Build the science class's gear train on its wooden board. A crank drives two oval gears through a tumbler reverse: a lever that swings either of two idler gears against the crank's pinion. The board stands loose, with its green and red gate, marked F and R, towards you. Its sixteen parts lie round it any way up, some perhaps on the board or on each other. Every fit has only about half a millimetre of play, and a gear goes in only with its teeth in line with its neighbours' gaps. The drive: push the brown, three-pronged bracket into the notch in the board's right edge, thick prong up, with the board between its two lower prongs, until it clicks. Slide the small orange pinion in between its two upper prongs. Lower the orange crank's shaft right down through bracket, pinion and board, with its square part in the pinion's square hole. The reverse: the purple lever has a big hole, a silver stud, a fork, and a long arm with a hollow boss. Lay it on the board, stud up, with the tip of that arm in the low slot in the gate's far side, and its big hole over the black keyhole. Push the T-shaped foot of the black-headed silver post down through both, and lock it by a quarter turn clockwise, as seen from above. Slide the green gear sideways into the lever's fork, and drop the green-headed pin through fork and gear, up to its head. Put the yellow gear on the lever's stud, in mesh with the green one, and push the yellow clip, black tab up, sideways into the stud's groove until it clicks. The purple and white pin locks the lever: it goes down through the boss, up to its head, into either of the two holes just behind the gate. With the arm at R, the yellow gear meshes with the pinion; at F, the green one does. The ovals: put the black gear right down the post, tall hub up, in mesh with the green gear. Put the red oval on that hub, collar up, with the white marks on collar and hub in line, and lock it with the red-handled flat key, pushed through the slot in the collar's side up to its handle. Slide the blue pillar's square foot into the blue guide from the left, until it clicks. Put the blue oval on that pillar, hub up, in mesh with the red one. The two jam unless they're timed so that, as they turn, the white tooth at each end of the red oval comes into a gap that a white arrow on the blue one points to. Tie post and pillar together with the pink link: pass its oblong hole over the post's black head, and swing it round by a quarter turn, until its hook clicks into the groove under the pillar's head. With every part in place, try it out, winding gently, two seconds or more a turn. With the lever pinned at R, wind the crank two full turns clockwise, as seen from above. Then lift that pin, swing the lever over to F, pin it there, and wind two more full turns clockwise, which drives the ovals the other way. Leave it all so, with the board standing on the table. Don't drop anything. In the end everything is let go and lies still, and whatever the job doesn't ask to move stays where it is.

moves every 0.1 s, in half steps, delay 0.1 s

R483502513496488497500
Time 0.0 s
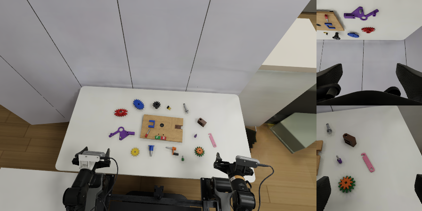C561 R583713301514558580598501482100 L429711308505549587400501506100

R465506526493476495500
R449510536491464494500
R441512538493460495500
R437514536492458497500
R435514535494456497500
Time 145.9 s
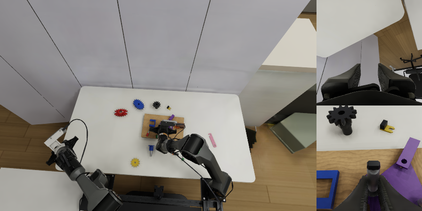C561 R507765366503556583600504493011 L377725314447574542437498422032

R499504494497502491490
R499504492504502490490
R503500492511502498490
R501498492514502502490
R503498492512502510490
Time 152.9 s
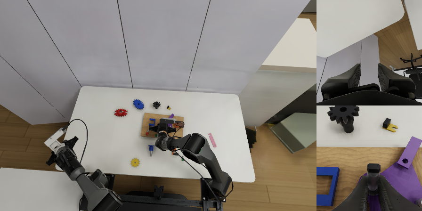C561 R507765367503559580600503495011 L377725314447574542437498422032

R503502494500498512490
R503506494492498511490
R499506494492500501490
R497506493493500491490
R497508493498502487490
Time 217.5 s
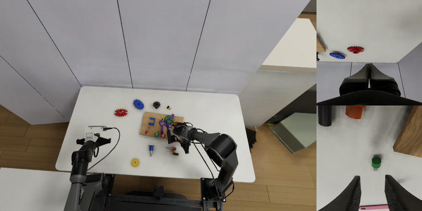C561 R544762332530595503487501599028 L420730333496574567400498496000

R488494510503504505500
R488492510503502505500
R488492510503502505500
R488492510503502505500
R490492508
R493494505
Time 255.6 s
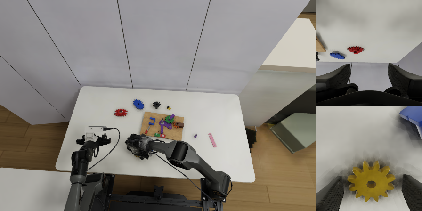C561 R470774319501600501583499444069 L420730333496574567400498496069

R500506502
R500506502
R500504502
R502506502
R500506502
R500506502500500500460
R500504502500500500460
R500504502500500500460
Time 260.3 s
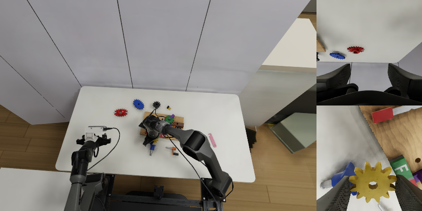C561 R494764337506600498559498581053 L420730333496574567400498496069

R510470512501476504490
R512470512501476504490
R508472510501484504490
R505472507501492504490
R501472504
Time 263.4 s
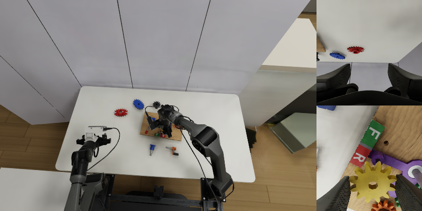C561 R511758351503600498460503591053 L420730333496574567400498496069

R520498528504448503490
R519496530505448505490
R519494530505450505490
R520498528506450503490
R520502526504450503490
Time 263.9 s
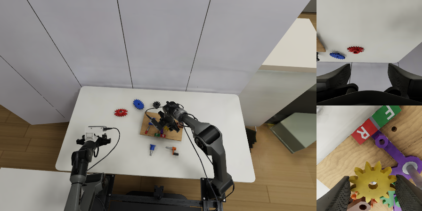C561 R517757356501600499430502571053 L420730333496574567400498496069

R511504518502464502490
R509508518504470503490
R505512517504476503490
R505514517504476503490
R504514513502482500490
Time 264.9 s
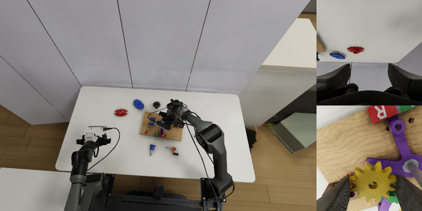C561 R520759360499600500412499547053 L420730333496574567400498496069

R498518502
R498516502
R497514504
R497514504
R498512502
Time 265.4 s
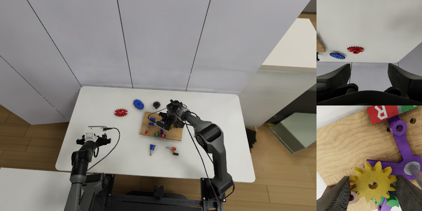C561 R520760360499600500412499547053 L420730333496574567400498496069

R500506502
hold
hold
hold
R501506496500500502490
R499510492497502504490
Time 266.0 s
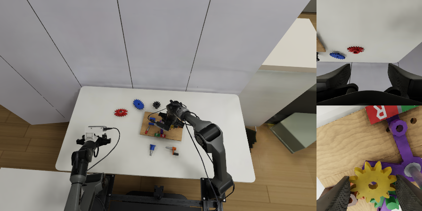C561 R520762361499600500412499547053 L420730333496574567400498496069

R499510494
R498506498
R498504498
R498504498
R498506498
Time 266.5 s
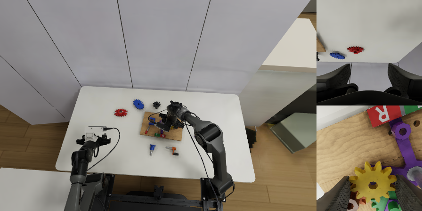C561 R520763360498600500412499547053 L420730333496574567400498496069

R500506498
R500506498
R498508500
R498508500
R500506498
R500506498
R498508500
R498506500
R500506498
R500506498
R498506500
R498502500500502500490
R498498500498504500490
R498500500
R498502500
hold
R496502501
R498504500
R498506498
R500506498
R504504499
R504498501
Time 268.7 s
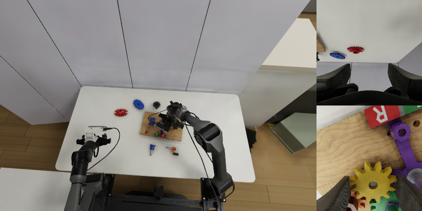C561 R520765360498600500412498548053 L420730333496574567400498496069

R502496502
R502496502
R500492502
R498488502
R498488500
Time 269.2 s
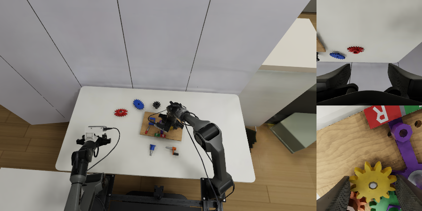C561 R520766360498600499412499548053 L420730333496574567400498496069

R498488498
R501488496502502502490
R503490496
R505494497
R502492498
R502490500
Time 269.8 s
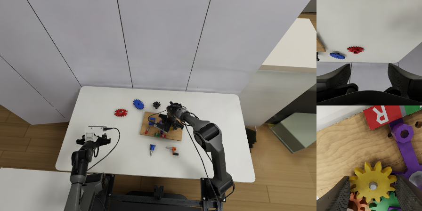C561 R520766360498600499413498549053 L420730333496574567400498496069

R502488500
R502488498
R502488498
R502488500
R502488500
R502490500
R502492498
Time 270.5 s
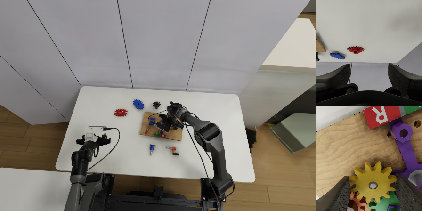C561 R520766360497600500413497549053 L420730333496574567400498496069

R500496498
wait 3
R500506498
R500512498498500498490
R503516496
R500520498
R500524500498502498490
R500524500
R500522500
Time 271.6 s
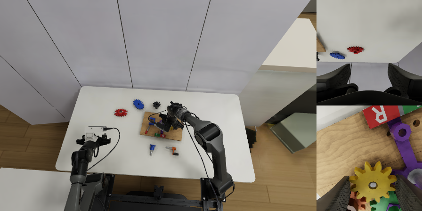C561 R520765360497600500413497550053 L420730333496574567400498496069

R500518500
R500516500
R500516500
R500512500
R500506500
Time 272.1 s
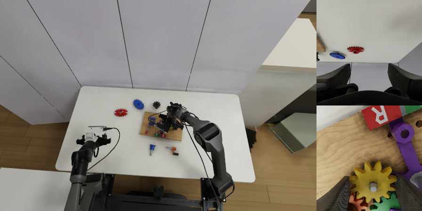C561 R520767360497600499414498550053 L420730333496574567400498496069

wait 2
R502500500
R500498498
R500498500500500500514
R500498500500500500506
hold
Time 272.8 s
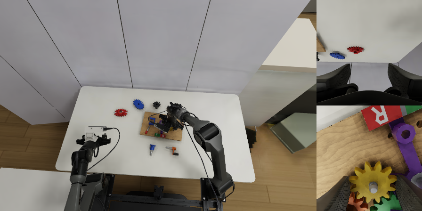C561 R520768360497600499414498551057 L420730333496574567400498496069

hold
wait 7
R500488500
R500478500
R500468500
R500458500
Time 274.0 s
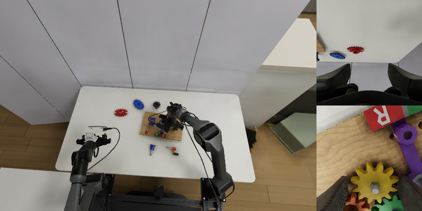C561 R520767359498600498414499551058 L420730333496574567400498496069

R505448497513504498500
R508446491521506496500
R510462479533508496468
R506480475543506499468
R504490474549506509482
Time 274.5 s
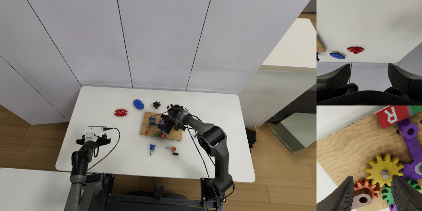C561 R523760356503600508416498554036 L420730333496574567400498496069

R504492474550504517500
R502490474544504530500
R499488471538504537500
R495488469529504546500
R494488464520504550500
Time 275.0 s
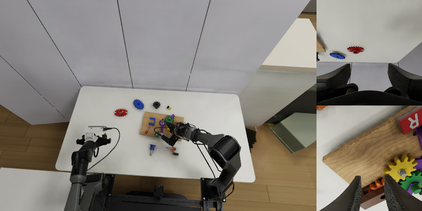C561 R528761348493593536420474554027 L420730333496574567400498496069

R494488464509504552500
R498488465503504553500
R500486467501506555500
R500486467499508555500
R499486469493512552500
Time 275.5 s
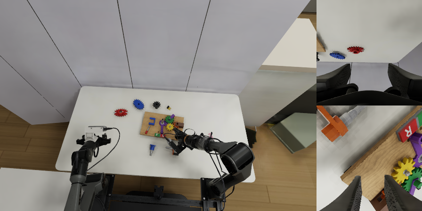C561 R531761340466585541436448556027 L420730333496574567400498496069

R497488471488514549500
R497488473482516548500
R497486473480518545500
R496486475476518543500
R496488475474518542500
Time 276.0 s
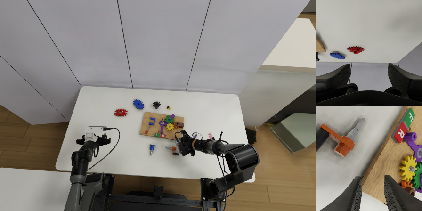C561 R533761334448576538461439569027 L420730333496574567400498496069

R496490475473516540500
R497494473469516539500
R496494475467516539500
R496494475467516537500
R496492475467516537500
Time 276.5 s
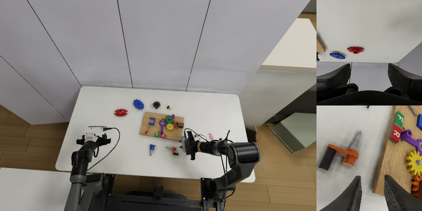C561 R534761330435569532486448584027 L420730333496574567400498496069

R496492477465516537500
R496490479465514537500
R496490479465514537500
R496490479465514537500
R495490481465514537500
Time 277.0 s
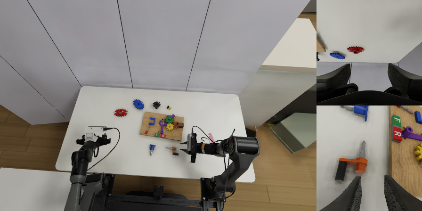C561 R535761326424560525506469595027 L420730333496574567400498496069

R490494486475510528500
R487498492484506520500
R484502497492502513500
R485504504496502511500
R487502506498502510500
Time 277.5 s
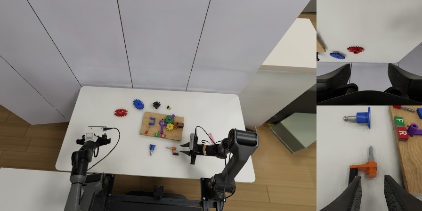C561 R534762323419554520515486598027 L420730333496574567400498496069

R488498508501502508500
R490494508503502507500
R490490508503502507500
R491490507503500507500
R491490507503500507500
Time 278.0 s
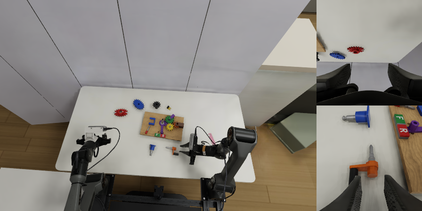C561 R534763323418554521517487598027 L420730333496574567400498496069

R491490505503500507500
R493492505
R497496506
R499498504
hold
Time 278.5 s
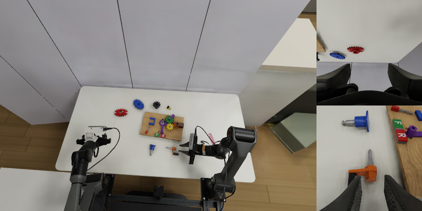C561 R533762324417551522517487598027 L420730333496574567400498496069

hold
hold
R491516503
R485530506
R483532507
R485528507
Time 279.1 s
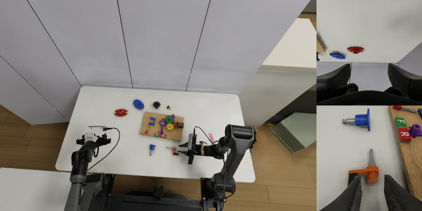C561 R531765324417551521517487598027 L420730333496574567400498496069

R487524506
R489520506
R489518504
R491512503
R493512503
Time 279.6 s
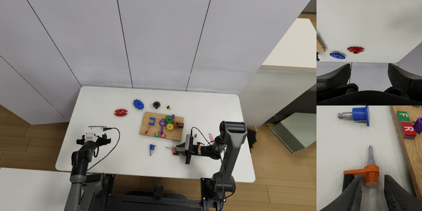C561 R528770325417551522517487598027 L420730333496574567400498496069

R493512503
R493512503
R496508501
R498504500500498498500
hold
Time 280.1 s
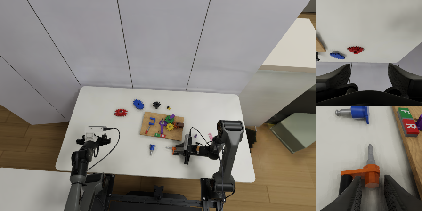C561 R527772326417551522517487598026 L420730333496574567400498496069

hold
hold
hold
R502502498500500500474
R502502498500500498474
R502502498500500498485
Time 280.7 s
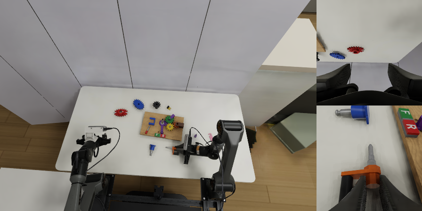C561 R527772326417551522517486598015 L420730333496574567400498496069

R502502498500500500486
R502502498500500500486
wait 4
R500476498
R500452498
R500438502509498493490
R499436504517494487490
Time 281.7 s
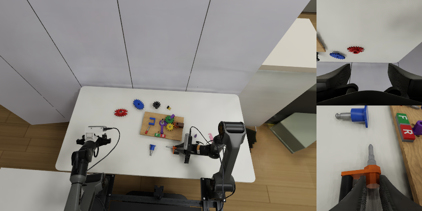C561 R527768326417552522516484597015 L420730333496574567400498496069

R499456508524490480490
R498474510529488475490
R498484512531486473490
R499486516533486471490
R500484522533488471490
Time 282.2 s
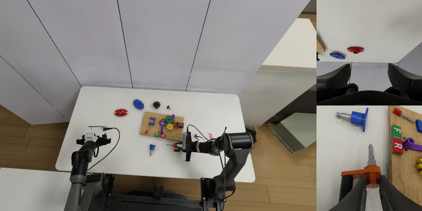C561 R528761328424560525503465594015 L420730333496574567400498496069

R501482527533488471490
R501480531536490470490
R500478535536490470490
R500478536534490469490
R501476539534490469490
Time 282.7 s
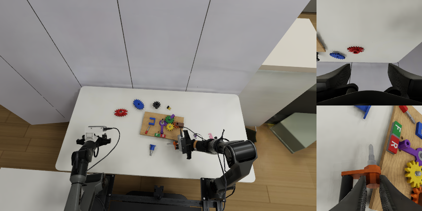C561 R528760331436570531482447583015 L420730333496574567400498496069

R501474539532490469490
R501472539532490467490
R501472541528492464490
R501472541527494462490
R502470545523498461490
